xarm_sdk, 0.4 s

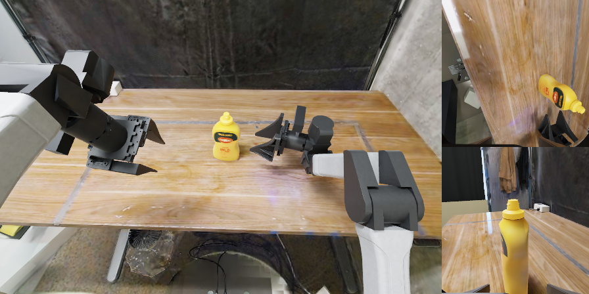R 556 -86 96, 30 95 1, 95 -30 -1, 74. L 343 161 267, 40 -15 -90, 89 -16 42, 62. Camera 30 11 622, 69 3 -72, 2 -100 -1
right.set_servo_cartesian([556.2, -86.5, 95.6, -28.0, -89.3, -79.6])
right.set_gripper_position(850)
left.set_servo_cartesian([342.5, 160.9, 266.6, 154.9, 3.8, 78.1])
left.set_gripper_position(708)

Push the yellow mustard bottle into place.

finish()
